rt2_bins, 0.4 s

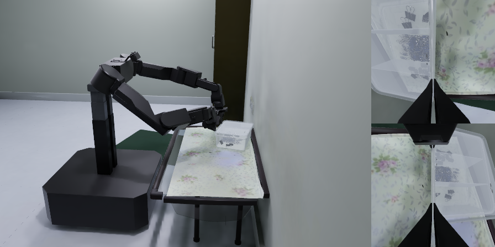R 546 113 111, 27 53 -81, 96 -21 19, 3. L 580 268 104, 18 -8 -98, -96 21 -20, 2. Camera 598 -1754 828, -12 93 -34, 99 12 0

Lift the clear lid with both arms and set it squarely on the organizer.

0 128 124 126 130 128 128 255 127 124 127 131 127 128 255
